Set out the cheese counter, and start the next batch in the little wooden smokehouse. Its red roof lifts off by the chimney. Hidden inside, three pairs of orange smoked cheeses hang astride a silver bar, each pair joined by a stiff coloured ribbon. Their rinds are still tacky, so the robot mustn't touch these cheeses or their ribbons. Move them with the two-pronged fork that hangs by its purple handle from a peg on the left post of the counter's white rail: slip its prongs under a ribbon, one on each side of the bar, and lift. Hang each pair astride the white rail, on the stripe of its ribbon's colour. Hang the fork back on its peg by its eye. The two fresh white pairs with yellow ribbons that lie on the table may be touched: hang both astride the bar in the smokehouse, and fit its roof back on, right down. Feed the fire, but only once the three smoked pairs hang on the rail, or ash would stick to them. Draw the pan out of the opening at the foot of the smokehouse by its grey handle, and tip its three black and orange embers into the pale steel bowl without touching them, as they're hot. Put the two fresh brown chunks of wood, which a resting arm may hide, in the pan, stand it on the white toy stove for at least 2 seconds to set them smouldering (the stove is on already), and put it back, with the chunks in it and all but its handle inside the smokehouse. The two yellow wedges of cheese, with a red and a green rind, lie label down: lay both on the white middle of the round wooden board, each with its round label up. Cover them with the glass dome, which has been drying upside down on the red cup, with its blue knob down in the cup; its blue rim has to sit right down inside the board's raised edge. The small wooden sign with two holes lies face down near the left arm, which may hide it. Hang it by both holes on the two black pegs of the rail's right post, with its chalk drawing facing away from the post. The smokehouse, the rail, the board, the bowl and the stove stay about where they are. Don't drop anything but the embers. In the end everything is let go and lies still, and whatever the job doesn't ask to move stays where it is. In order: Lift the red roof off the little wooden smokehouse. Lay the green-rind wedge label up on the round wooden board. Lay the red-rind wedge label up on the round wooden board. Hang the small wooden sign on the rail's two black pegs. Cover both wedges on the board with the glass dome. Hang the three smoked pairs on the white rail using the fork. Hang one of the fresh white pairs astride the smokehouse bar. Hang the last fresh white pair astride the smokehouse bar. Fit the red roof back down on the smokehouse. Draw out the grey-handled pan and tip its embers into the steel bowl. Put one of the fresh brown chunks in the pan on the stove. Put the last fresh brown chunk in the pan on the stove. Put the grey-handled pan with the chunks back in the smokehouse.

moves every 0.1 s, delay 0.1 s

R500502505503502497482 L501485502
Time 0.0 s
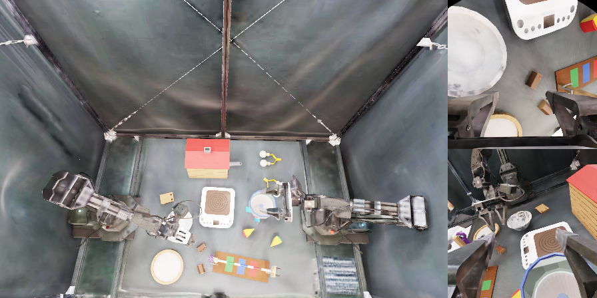C565 R539745311401513505509535593068 L467791283543590494417542535069

R501504510506505494482 L502470504501501500500
R500502512507505493490 L506461505501502499500
R500497509507504493500 L509465517503506498500
R500495508508504493500 L510470530505510498500
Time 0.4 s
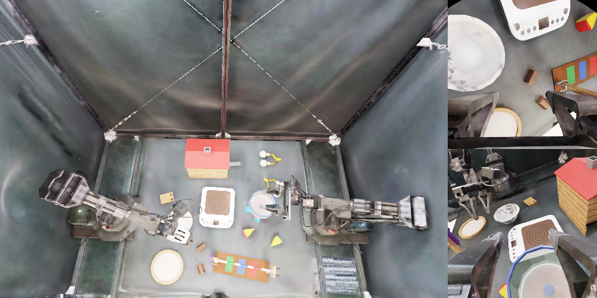C565 R539749315403520511516530594051 L466785283541591494416540538069

R500494507508503494500 L510476533505509498500
R500495504506502493500 L510478536505509498500
R501495503506501492500 L510480537506511498500
R501495501506500493500 L510481536505509498500
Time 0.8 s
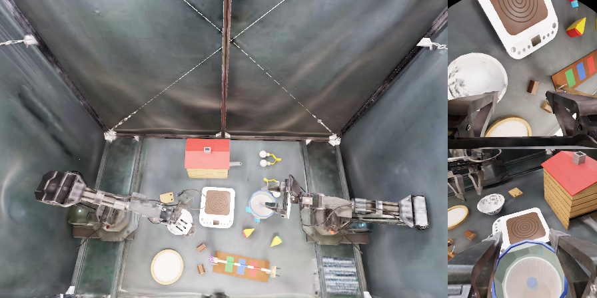C565 R541751318406531517524520595051 L468779293540592495423537552069

R503495499506499492500 L509481537505509497500
R505496498507498490500 L508480539505510496500
R505496497506497490500 L508480540505510496500
R508495490504494491500 L507479541505510496500
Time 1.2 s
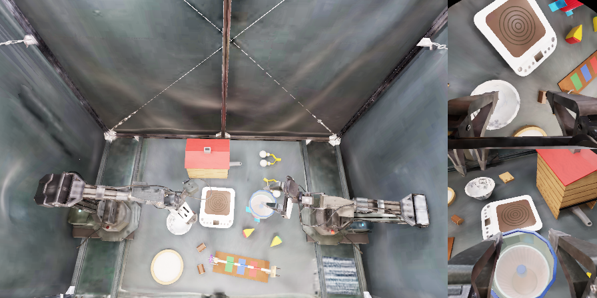C565 R543754319412544520526508596051 L470774307539592495433532567069

R510494484503491493500 L507480542506510496500
R510493480502490494500 L507480541506509495500
R513492475500488496500 L506482541505509495500
R515490470500486498500 L505482541505510496500
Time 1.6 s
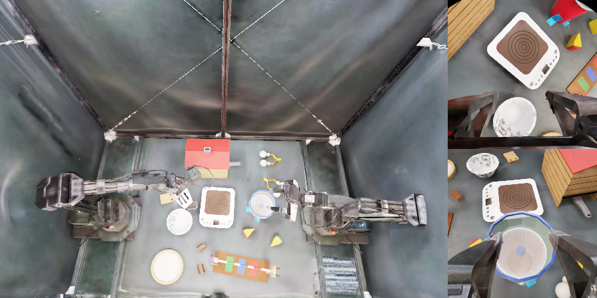C565 R548755315417554514517501598051 L471769320542591496445529579069

R515489469499486499500 L505482541505509496500
R519494468500485498500 L505483542505509496500
R524498469501485496500 L506482542506510495500
R525501470501485496500 L506482542506510495500
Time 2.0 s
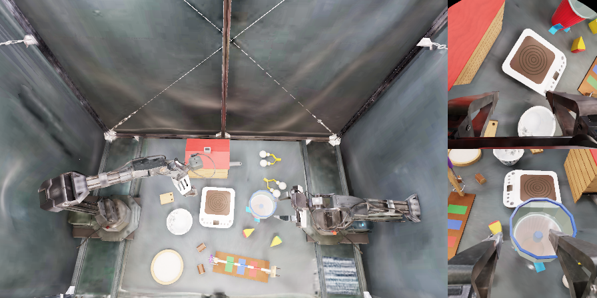C565 R555754305418557501502500600051 L472765334544590496458525588069

R524509473502486494500 L506481542507509494500
R523516476503486493500 L506481543507510494500
R521518479503487492500 L506481541507509494500
R517523484503487491500 L507481541508509494500
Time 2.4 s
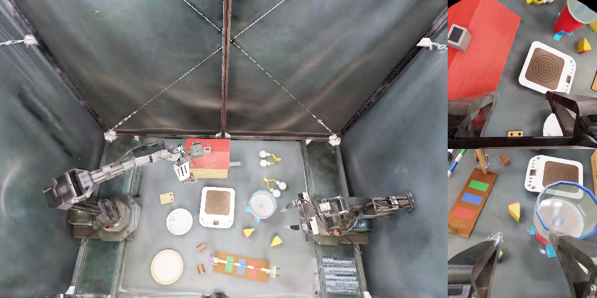C565 R563758296423563489485498599051 L473761348547588496473519594069

R514527486503487490500 L508480542509510493500
R511525490502490491500 L507481537507509493500
R509528491502489491500 L506481538508509493500
R509533491502487490500 L507481541509510493500
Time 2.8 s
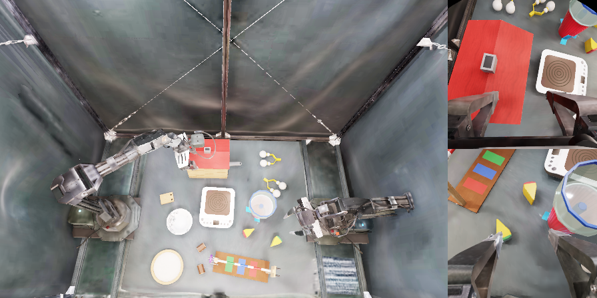C565 R568766292433572481469496595051 L475757360552586497487511599069

R506529494501491490500 L507482536508508493500
R506530493501491490500 L510491529506505494500
R506531492502489490500 L513497521505504495500
R506529493501490491500 L515500517504504495500
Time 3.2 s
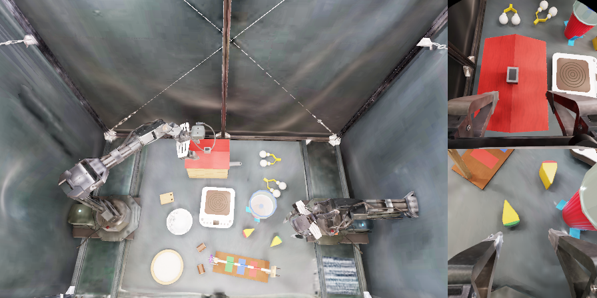C565 R571777290445580476456497590051 L478756371555583498498503600069

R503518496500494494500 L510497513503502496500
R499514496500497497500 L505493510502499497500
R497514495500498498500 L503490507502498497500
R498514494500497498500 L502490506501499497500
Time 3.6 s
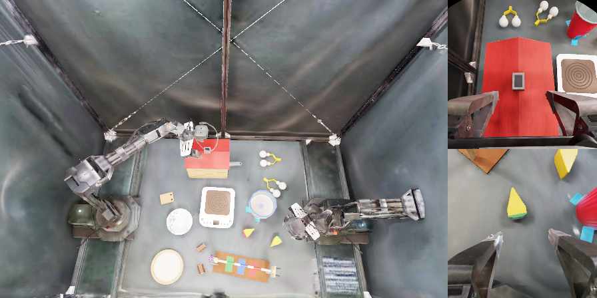C565 R572784289453584473450499587051 L480758373556583498502501600069

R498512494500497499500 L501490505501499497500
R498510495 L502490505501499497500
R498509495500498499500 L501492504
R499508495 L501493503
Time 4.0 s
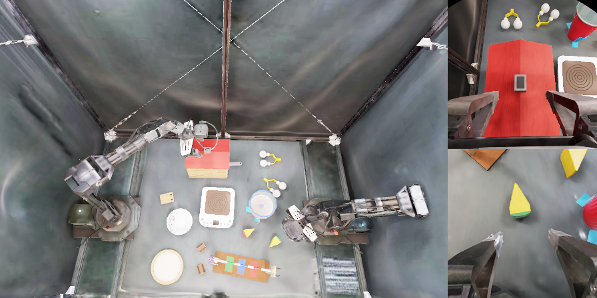C565 R571788288454585473448500586051 L481757374557582498501501600069

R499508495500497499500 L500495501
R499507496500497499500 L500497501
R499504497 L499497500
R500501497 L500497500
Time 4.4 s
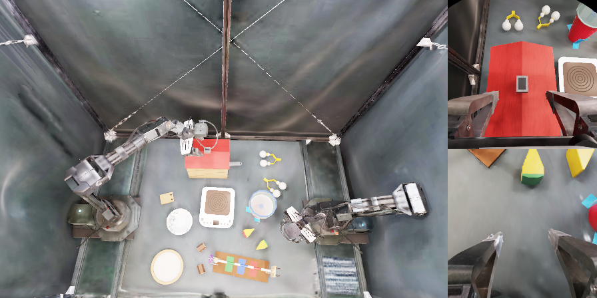C565 R570791287456586472447500585051 L481756374558581499501501600069

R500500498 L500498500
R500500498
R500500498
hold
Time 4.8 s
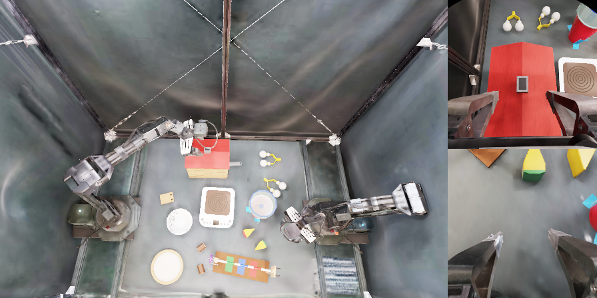C565 R570791287457586472447501585051 L481756375558581499501501600069

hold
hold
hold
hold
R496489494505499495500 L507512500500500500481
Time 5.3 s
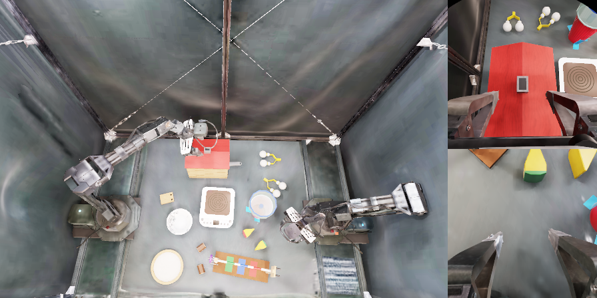C565 R570791287457585472446501584051 L481756375559581499501500600069

R492477488510497490500 L515523501500500500481
R481468483514495490500 L517530498499500501489
R473468484515497491500 L516532494
R475475489512499495500 L511526493498501502500
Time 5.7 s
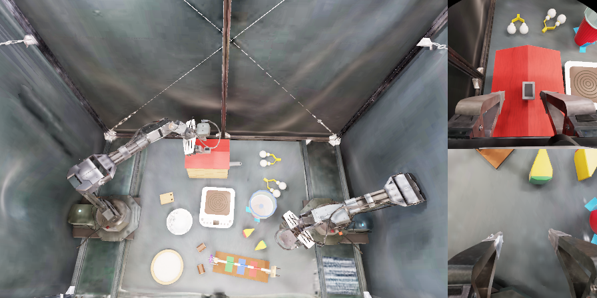C565 R568785283469593480445499583051 L485759377560580502499498600051

R471487492508503499500 L506519493498501502500
R468497493506506502500 L503515493498502502500
R468500493504507503500 L502513493498502502500
R476498494503504503500 L501512493498502502500
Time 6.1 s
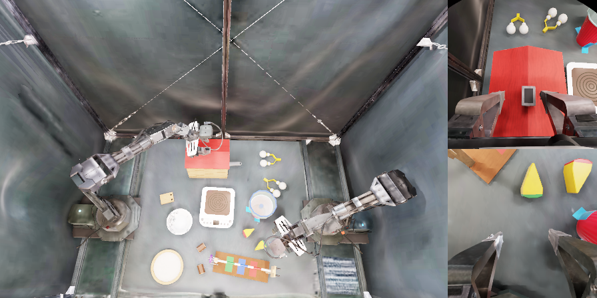C565 R560784280474596492448493585051 L487762377560580502499498600051

R482500496501502504500 L501513493498501502500
R485503497500502504500 L501513493497501503500
R486505498499502504500 L501509495498501502500
R489504499499502503500 L500505496
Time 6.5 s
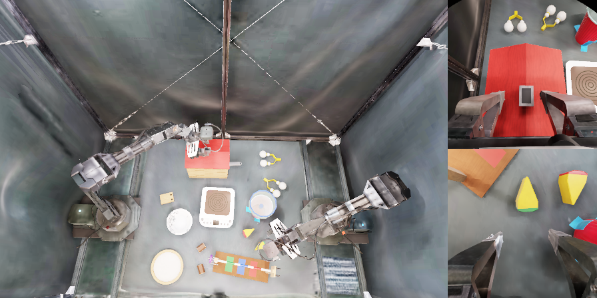C565 R555786278472596494451491586051 L487764376559580501500499600051

R492504499499502503500 L500502499
R493504501499502502500
R494505501
R494505502
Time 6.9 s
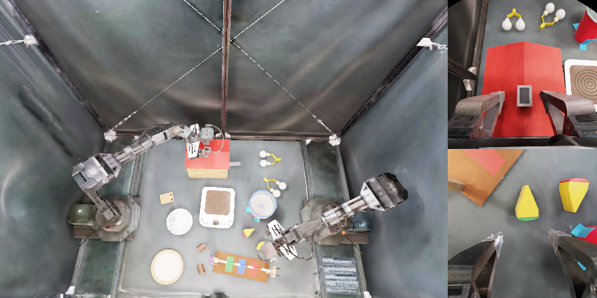C565 R553788277470595493451491587051 L487765375559581500500500600051

R495504502500502502500
R497501503
R497499503
R498498503
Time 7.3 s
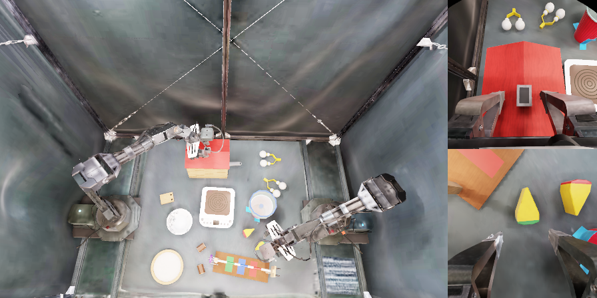C565 R552790277470595493452491587051 L487765375559581500500500600051

R498498503
R498498502
R498498502
R499498501
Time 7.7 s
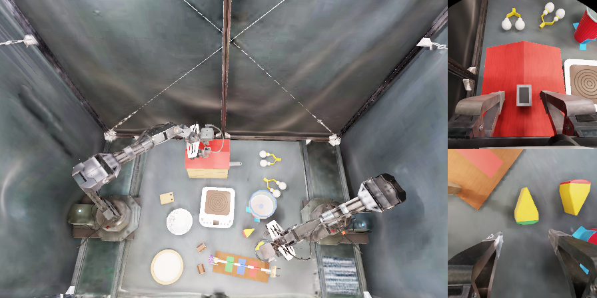C565 R552790278470595494452490587051 L487765375559581500500500600051

R499498501
R499498501
hold
hold
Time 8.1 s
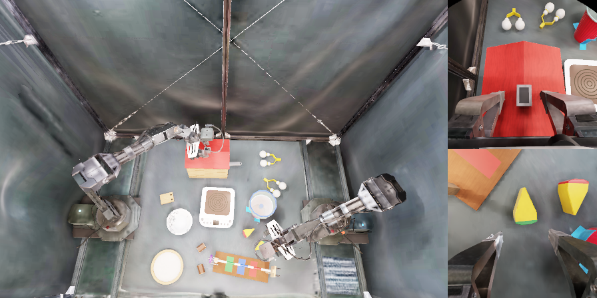C565 R552790278469595494453490588051 L487765375559581500500500600051

hold
hold
hold
R497509499 L500500500500500500460
R494517499 L500500500500500500460
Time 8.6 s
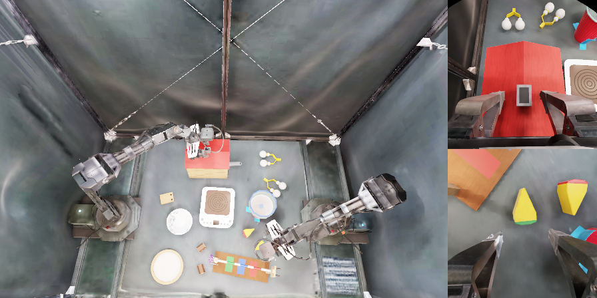C565 R552790278469595494453490588051 L487765375559581500500500600051

R494518500 L500500500500500500471
R495517500 L500500500500500500489
R496516500 L499500501500500500489
R497515500 L499500501500500500489
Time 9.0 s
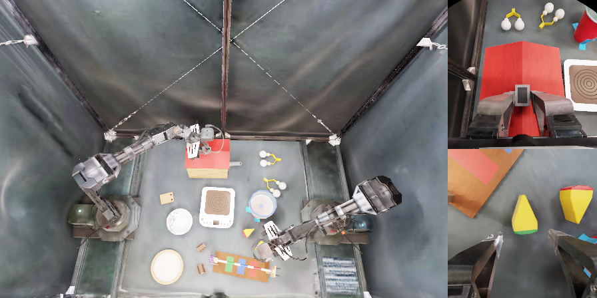C565 R549794278468594493453490588051 L487765375559581499501500600020

R498513500
R499512500
R499512500
R499512500
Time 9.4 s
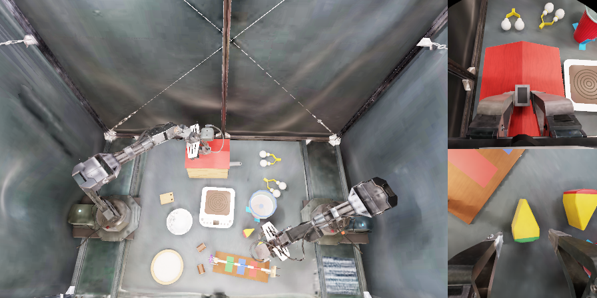C565 R548798277468594493453490587051 L487765375559581499501500600020

R498511501
R500509501
R501506501
R502504500
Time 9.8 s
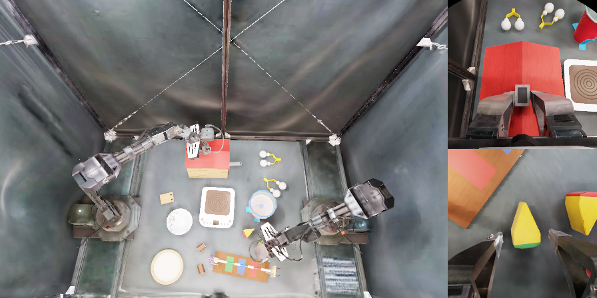C565 R547801277468594493453490587051 L487765375559581499501500600020

R501504501
R501504501
R502503501
R501502500
R501502500
